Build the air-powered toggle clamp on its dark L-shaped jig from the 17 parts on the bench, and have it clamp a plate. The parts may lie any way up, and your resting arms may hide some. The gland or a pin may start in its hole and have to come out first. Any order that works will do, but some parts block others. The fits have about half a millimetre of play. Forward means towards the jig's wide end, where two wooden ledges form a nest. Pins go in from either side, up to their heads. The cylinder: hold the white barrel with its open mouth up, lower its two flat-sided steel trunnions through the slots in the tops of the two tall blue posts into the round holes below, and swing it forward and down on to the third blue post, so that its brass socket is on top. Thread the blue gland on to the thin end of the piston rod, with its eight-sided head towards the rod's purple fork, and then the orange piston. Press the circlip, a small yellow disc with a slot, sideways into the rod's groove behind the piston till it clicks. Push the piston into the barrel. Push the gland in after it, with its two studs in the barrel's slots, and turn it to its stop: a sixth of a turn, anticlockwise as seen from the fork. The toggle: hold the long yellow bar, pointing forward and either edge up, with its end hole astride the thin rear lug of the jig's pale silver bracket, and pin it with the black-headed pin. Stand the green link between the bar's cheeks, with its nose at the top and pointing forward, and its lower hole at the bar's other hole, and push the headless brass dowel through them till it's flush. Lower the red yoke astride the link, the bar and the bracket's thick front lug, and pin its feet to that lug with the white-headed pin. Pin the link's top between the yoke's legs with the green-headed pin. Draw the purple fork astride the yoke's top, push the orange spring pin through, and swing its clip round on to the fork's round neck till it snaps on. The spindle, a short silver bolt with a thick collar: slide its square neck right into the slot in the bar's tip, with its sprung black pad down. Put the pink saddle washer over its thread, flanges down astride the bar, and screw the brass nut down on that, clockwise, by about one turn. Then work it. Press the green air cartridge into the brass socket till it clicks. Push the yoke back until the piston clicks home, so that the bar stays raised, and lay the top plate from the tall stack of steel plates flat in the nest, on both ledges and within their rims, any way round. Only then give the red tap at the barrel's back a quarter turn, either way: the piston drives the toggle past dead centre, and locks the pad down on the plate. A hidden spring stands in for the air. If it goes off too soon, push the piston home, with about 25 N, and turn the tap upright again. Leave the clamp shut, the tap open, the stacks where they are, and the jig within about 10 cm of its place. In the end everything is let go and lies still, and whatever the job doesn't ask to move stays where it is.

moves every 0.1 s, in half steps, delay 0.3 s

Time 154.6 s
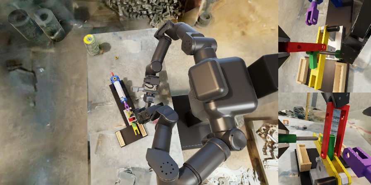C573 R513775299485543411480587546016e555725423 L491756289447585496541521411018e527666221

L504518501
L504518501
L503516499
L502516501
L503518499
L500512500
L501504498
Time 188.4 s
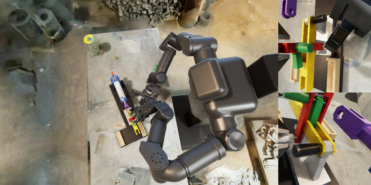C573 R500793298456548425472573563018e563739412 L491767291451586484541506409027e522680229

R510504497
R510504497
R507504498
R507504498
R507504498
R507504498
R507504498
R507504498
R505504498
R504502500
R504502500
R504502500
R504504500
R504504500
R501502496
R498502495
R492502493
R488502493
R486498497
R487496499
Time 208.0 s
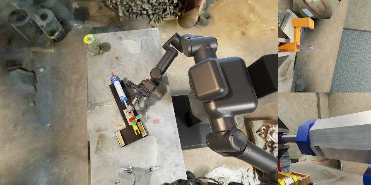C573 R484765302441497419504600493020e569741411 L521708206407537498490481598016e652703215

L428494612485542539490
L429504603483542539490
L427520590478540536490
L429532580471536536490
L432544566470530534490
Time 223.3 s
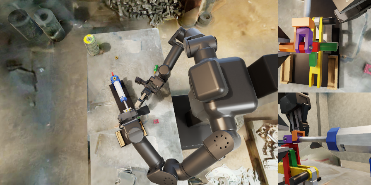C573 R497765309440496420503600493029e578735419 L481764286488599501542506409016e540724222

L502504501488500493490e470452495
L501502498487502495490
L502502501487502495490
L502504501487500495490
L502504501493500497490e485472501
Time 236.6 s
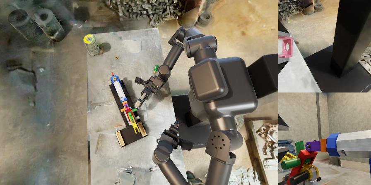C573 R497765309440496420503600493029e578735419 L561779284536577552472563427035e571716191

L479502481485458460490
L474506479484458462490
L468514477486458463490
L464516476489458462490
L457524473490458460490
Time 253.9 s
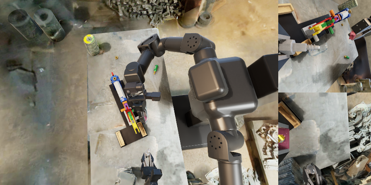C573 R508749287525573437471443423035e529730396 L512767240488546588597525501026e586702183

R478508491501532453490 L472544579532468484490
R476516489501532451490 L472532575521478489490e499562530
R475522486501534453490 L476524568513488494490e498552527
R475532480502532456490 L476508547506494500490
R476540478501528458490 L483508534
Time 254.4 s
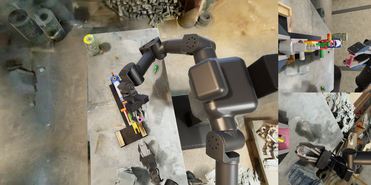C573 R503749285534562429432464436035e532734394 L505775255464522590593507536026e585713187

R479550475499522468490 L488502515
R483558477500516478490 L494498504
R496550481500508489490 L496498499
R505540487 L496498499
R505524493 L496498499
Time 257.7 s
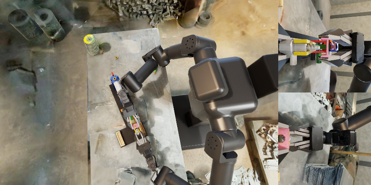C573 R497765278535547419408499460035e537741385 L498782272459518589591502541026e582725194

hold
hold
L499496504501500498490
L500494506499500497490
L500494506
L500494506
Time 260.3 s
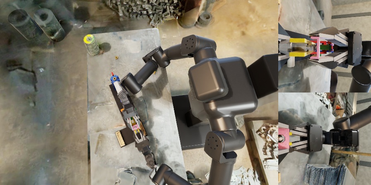C573 R497769276535547419408499460035e537742383 L496782275459520589591501542026e581726195

R501506498 L500496506
R500500500 L500496506
L500496506
L500496506
L500496506
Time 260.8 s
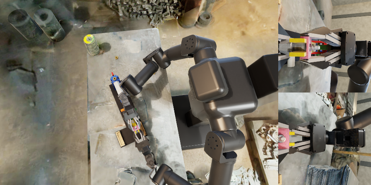C573 R497772275535547419408499460035e538743382 L497782275459520589591501542026e581726195

L500496506
L500496506
L500496506
L500496506
L500496506
L500496506
L500496506
R500500500498500499514 L500496506
R500500500498500499510 L500496506
R499500502498500499509 L500496506
R497500501 L500496506
L500496506
L500496506
L500498506
L500498506
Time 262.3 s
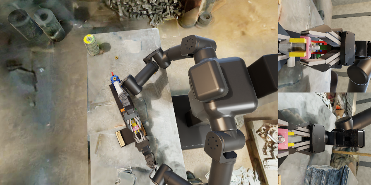C573 R497772275535546419408499460045e538743383 L497782275459520589591501542026e581726195

L500496506
L500496506
L500496506
L500496506
L502496507
L502496507
L500496506
L500496506
L500496506
L500496506
L500496506
L500496506
R497478507 L500496506
R495454513 L500496506
R489440524 L500496506
R486436531501500503500 L500496506
R476446568506502502491 L500496506
R468452595507504503491 L500496506
R461462616513508505494 L500496506
R464462619515506506500 L500496506
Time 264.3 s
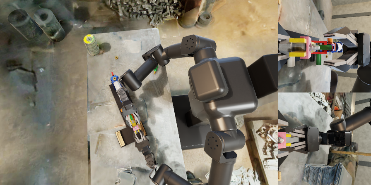C573 R496762282535547419408501460044e537740388 L497782275459520589591501541026e581726195

R461466624519508507500 L500496506
R461470624521510506500 L500496506
R463476625525510507500 L500496506
R463482625527512508500 L500496506
R463490627529512507500 L500496506
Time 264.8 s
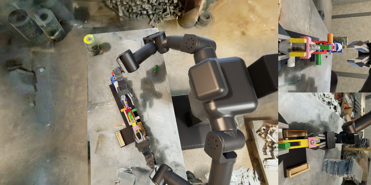C573 R487753312529559424406503466037e537730406 L497782275459520589591501541026e581726195

R462496629531512508500 L500496506
R462504629531514508500 L500496506
R464510628534514506500 L500496506
R465520626534514506500 L500496506
R466528624531514508500 L500496506
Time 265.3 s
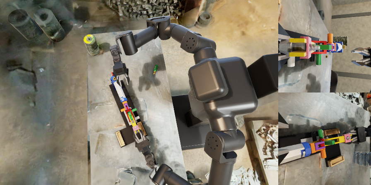C573 R477751345519578440403506477037e540717421 L497782275459520589591501541026e581726195

R468538623532514506500 L500496506
R471546622530512505500 L500496506
R471552617528510504500 L500496506
R470556619526512504500 L500496506
R471562611523510502500 L500496506
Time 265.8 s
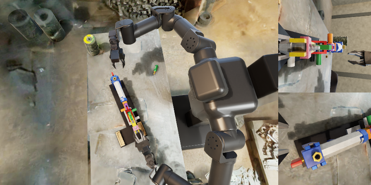C573 R468758378507593464400504492037e544707428 L497782275459520589591501541026e581726195

R471566611520510503500 L500496506
R474568597516508504500 L500496506
R477566590513506501500 L500496506
R479558571508504501500 L500496506
R481548557 L500496506
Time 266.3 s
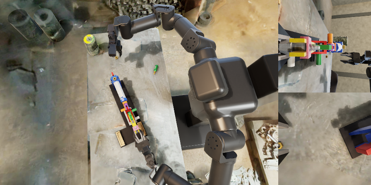C573 R460774408501599484400501501037e544707429 L497782275459520589591501541026e581726195

R488540527 L500496506
R494536504 L500496506
R497520492 L500496506
R500506496 L500496506
L500496506
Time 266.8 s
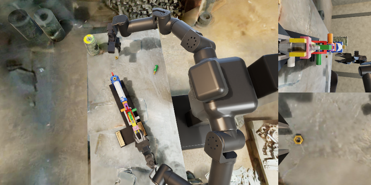C573 R456787423500599489400501504037e540711424 L497782275459520589591501541026e581726195

L500496506
L500496506
L500496506
L500496506
L500496506
L500496506
L500496506
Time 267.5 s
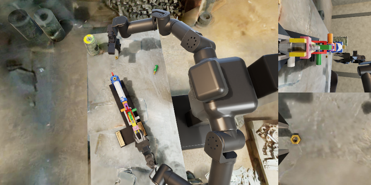C573 R456789422500599489400500504037e539712423 L497782275459520589591501541026e581726195

L500496506
L500496506
L500496506
R498526499502500501500 L500496506
R497550497 L500496506
R501562487 L500496506
R500558489 L500496506
R500544494 L500496506
R500534494 L500496506
R500516496 L500496506
R500506496 L500496506
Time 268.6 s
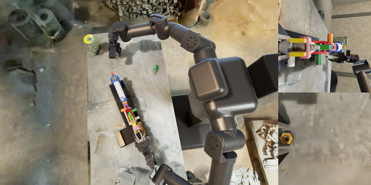C573 R456801421499600490400500504037e537716419 L497782275459520589591501541026e581726195

R499500497500500500464 L500496506
R499500497500500500464 L500496506
R499500497500500500476 L500496506
R501500498501500498479 L500496506
R501500498500500500479 L500496506
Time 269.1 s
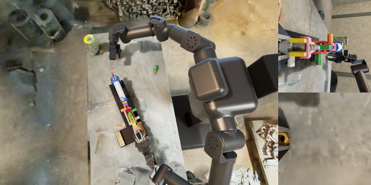C573 R456804421500600490400500504023e535717417 L497782275459520589591501541026e581726195

R499500497498500499479 L500496506
L500496506
L500496506
R500502494 L500496506
R500502496 L500496506
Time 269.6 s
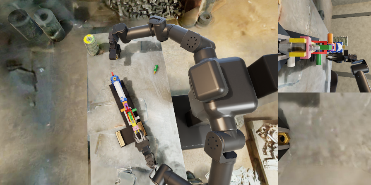C573 R456804421500600490400500504022e535717417 L497782275459520589591501541026e581726195

L500496506
L500496506
L500496506
L500496506
L500496506
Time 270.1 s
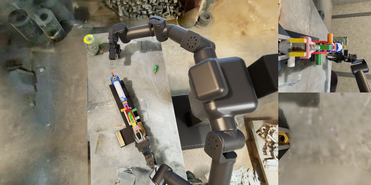C573 R456804421500600490400500504022e535717417 L497782275459520589591501541026e581726195

L500496506
L500496506
L500496506
L500496506
R501476498 L500496506
R501450498 L500496506
R483440478495504509490 L500496506
R468444454486506514490 L500496506
R460438421478506517490 L500496506
R453428409475510521490 L500496506
R455420399473510520490 L500496506
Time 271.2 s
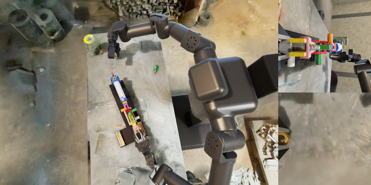C573 R455797418499599488400500505022e537715420 L497782275459520589591501541026e581726195

R460418402474510518490 L500496506
R465414399474512518490 L500496506
R470412399473512515490 L500496506
R476410399472512513490 L500496506
R479408398472514513490 L500496506
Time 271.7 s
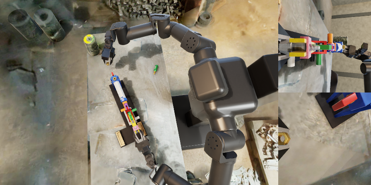C573 R444777391480591464402486517022e539716421 L497782275459520589591501541026e581726195

R486408396473514509490 L500496506
R490410396474512507490 L500496506
R493408395474512505490e476530457 L500496506
R497408394475514503490e471530446 L500496506
R506414387475514499490 L500496506
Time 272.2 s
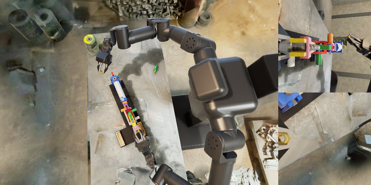C573 R439758367469579448407484531022e538719418 L497782275459520589591501541026e581726195

R511418387476512495490 L500496506
R517428380479510492490 L500496506
R525438379483510489490 L500496506
R532458388488508487490 L500496506
R533470401492504488490 L500496506
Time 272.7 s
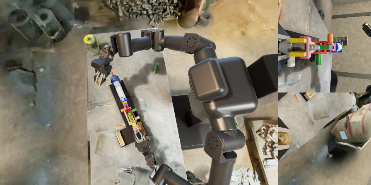C573 R441737336463567435412496547022e530726402 L497782275459520589591501541026e581726195

R524484430497502492490 L500496506
R518490453498502493490 L500496506
R524500453502502490490 L500496506
R523500455505504487490e466440523 L500496506
R548514430509500482490e462442498 L500496506
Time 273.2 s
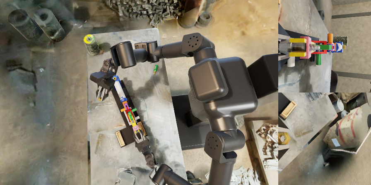C573 R449730311467564431414510550022e521726384 L497782275459520589591501541026e581726195

R568526410511498476490e461450472 L500496506
R587546405519492473490e464458454 L500496506
R598560405523488472490e468468437 L500496506
R603574426530482477490 L500496506
R596580449530478482490 L500496506
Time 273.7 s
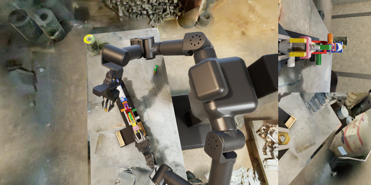C573 R457733298475569433415517550022e515718385 L497782275459520589591501541026e581726195

R590576472531478486490 L500496506
R589574486531478491490 L500496506
R572562497526480495490 L500496506
R559552503521482495490e490476488 L500496506
R532542501513490499490e492480499 L500496506
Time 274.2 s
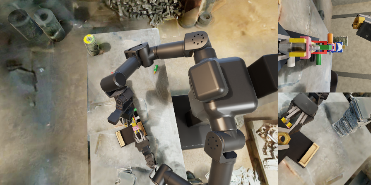C573 R486752280502588452411524540022e510713370 L497782275459520589591501541026e581726195

R504536500506498502490 L500496506
R497520501 L500496506
R502506501 L500496506
L500496506
L500496506
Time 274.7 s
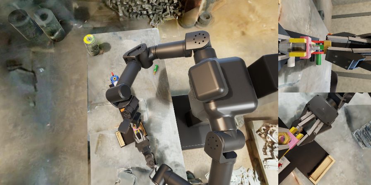C573 R496764279509593463408522534022e509710367 L497782275459520589591501541026e581726195

L500496506
L500496506
L500496506
L500496506
L500496506
L500496506
L500496506
L500496506
L500496506
R499502502501494503490 L500496506
R499502502500486504490 L500496506
R503498499498478506490 L500496506
R504496495497474507490e485462516 L500496506
R503496499496466511490e477440526 L500496506
R495500509498460516490 L500496506
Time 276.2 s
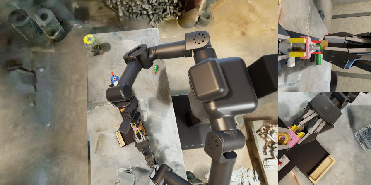C573 R495765280508593464407520530022e509711366 L497782275459520589591501541026e581726195

R497502507497452518490 L500496506
R498502506495444519490 L500496506
R498504510497442520490 L500496506
R498504512497442518490 L500496506
R498504510495442518490 L500496506
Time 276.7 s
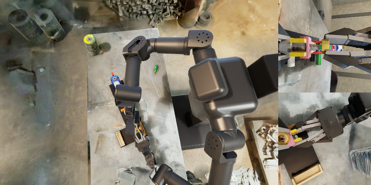C573 R496764278513591462401510491022e505698372 L497782275459520589591501541026e581726195

R495504509495444519490 L500496506
R496504509497444518490 L500496506
R497504507497442518490 L500496506
R493504506495444518490 L500496506
R493504506495444518490e500506500 L500496506
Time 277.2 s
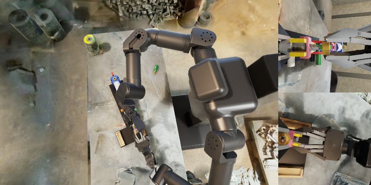C573 R496764278518592464420492441022e503687376 L497782275459520589591501541026e581726195

R492504503495444518490e500510494 L500496506
R498504499494444515490 L500496506
R496504500494444517490 L500496506
R495504502494444517490 L500496506
R493504502495444518490 L500496506
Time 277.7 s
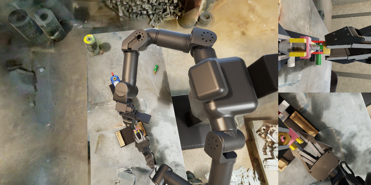C573 R496763279521593469465477409022e503686375 L497782275459520589591501541026e581726195

R493502502495444519490 L500496506
R494502500493444519490e501514464 L500496506
R494500500494444517490e502516460 L500496506
R498500493494446515490 L500496506
R497498492494444517490 L500496506
